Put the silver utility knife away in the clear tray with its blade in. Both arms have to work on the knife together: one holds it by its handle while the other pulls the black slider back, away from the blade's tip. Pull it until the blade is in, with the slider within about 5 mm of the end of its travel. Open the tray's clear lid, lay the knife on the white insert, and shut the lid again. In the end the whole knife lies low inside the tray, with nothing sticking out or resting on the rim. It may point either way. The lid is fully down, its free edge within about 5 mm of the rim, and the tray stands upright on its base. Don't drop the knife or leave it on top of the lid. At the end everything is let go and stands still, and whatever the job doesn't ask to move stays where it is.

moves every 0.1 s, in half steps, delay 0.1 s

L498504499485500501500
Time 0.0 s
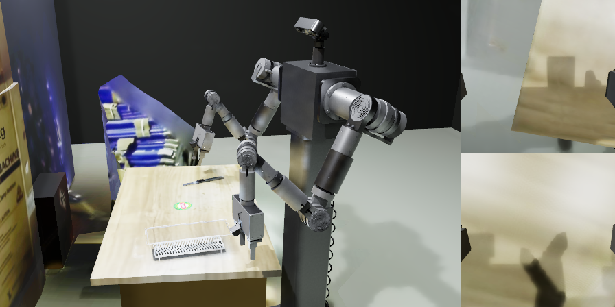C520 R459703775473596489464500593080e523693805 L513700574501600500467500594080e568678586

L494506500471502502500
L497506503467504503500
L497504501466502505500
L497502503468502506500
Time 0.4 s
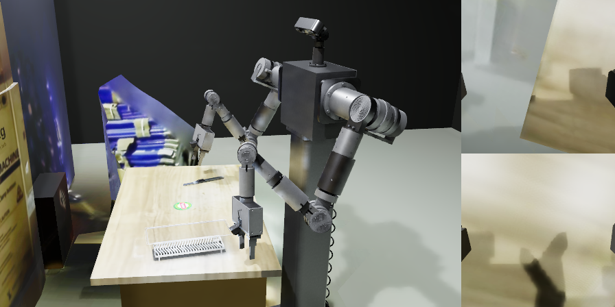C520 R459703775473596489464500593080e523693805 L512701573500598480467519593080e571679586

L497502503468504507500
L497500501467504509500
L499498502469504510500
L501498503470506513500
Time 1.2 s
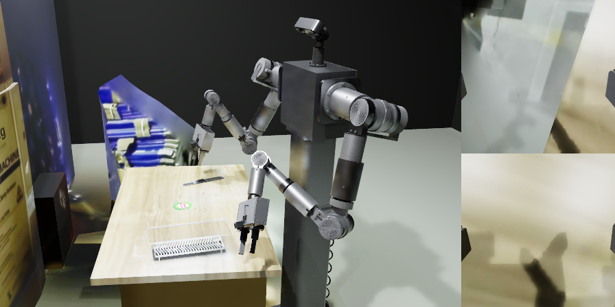C520 R459703775473596489464500593080e523693805 L512701573482576438465554576080e582685584

L507498511474510518500e553528519
L506502519478512520500
L506502524480514520500
L504500525482516519500e567522514
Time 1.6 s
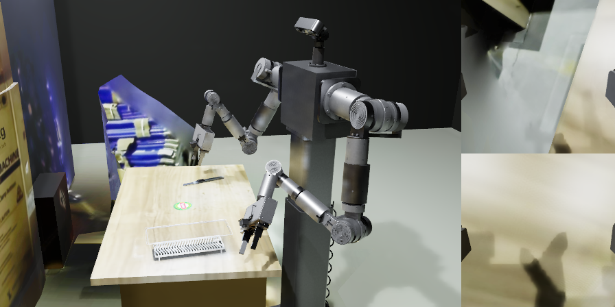C520 R459703775473596489464500593080e523693805 L513701575466559427462562568080e593689585

L503502527485518518500e575524523
L507506522491510512500
L505504521494508511500
L497498525495512515500e554514522
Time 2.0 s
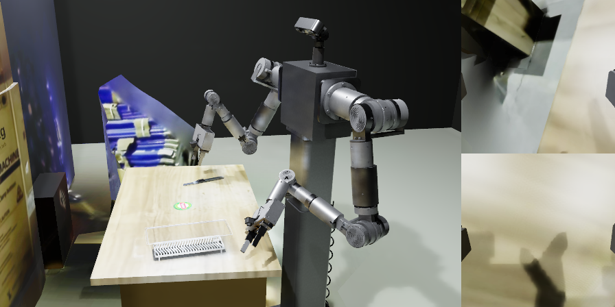C520 R459703775473596489464500593080e523693805 L513701580452547426462564566080e605692587

L499500527495514513500e564516529
L503504520499508508500
L501502520501508509500
L497498525500510511500e548508526
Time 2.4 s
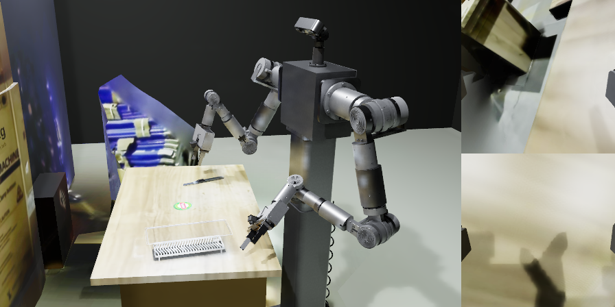C520 R459703775473596489464500593080e523693805 L513701585442541430463563568080e614694590

L499498527498512510500e557510537
L502502529500510511500
L501500520501506509500
L498498516502506507500e536504530
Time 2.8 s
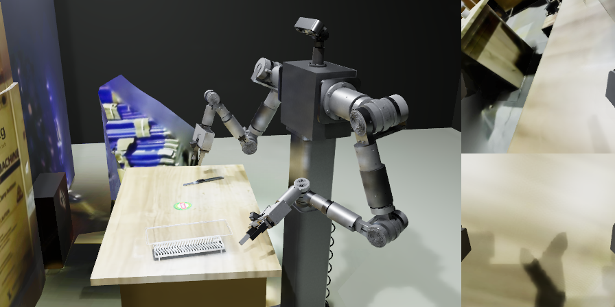C520 R459703775473596489464500593080e523693805 L512701591433536435463560571080e623695593

L496496524501508509500e545506540
L501502528504508508500
L499500527504510508500
L497496525503510510500e537498522
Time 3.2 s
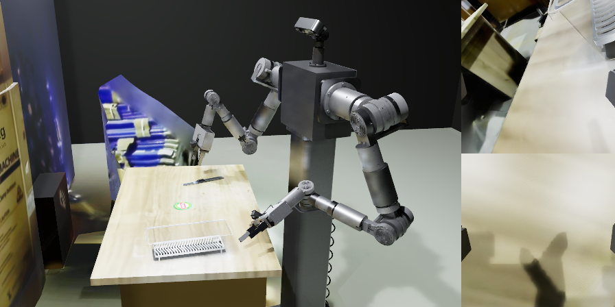C520 R459703775473596489464500593080e523693805 L512702597427533440465558574080e630695597

L497496525503508510500e542500532
L502502524506506506500
L497498525506508506500
L497496525504508508500e528498517
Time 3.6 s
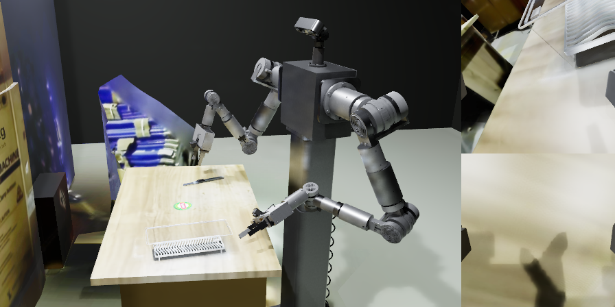C520 R459703775473596489464500593080e523693805 L511702603421530447468553578080e636695599

L497496526504508508500e534498525
L500500523506508506500
L499496521506508506500
L500496519504506506500e522498516
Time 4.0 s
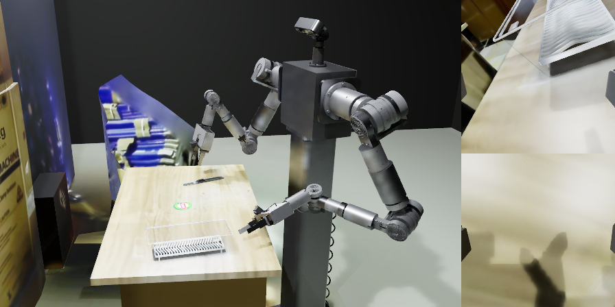C520 R459703775473596489464500593080e523693805 L511703609416528454471549583080e641694601

L498496518504504506500e523498525
L499498515505504504500
L498496512504504506500
L498494512504502506500e514498516
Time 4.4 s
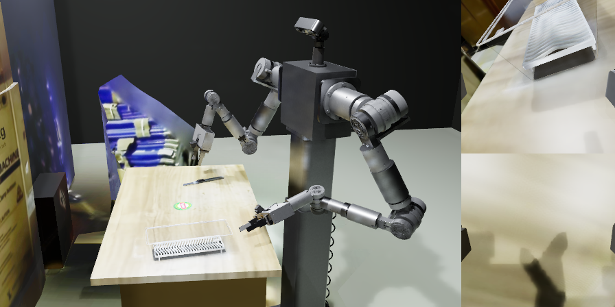C520 R459703775473596489464500593080e523693805 L511703613413527459474545585080e645693603

L498494506e515500524
L499496504502500501500
L498496506503502503500
L497494508
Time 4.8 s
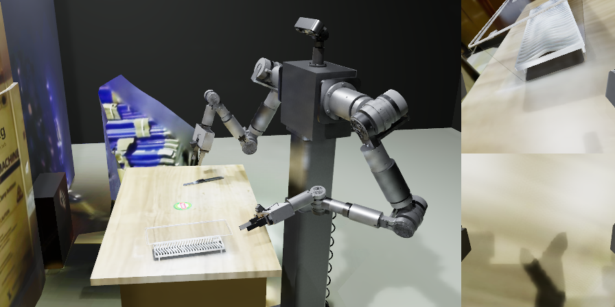C520 R459703775473596489464500593080e523693805 L511703616412526461475543587080e647693605

L498494506501502503500e512498515
L498494506503502503500e515498518
L501496503503502503500
L499494504
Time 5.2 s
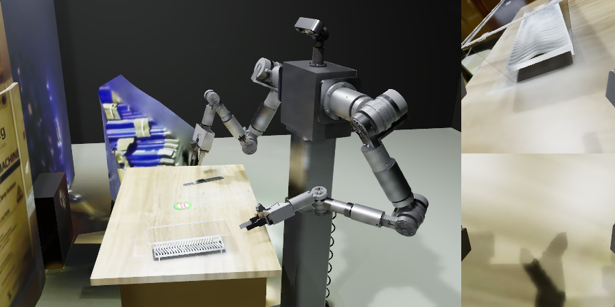C520 R459703775473596489464500593080e523693805 L511703618410526464477541588080e649693606

L497494503501500503500
L497494503
L497494501501500503500e509498516
L497494501503502503500e510498514
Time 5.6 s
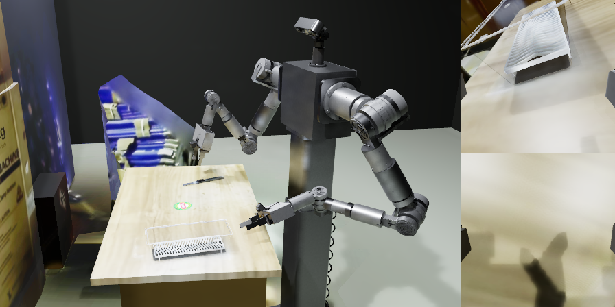C520 R459703775473596489464500593080e523693805 L511703619410525466477540589080e649692606

L498496499
L497494501
L497494501
L497494501501500503500
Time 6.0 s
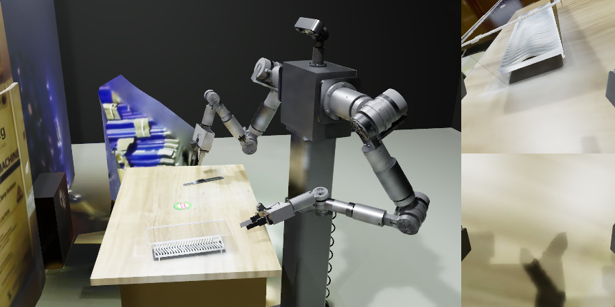C520 R459703775473596489464500593080e523693805 L511703620409525467478539590080e651692608

L497494501
L497494501501502503500
L497494501
L497494501e506500513
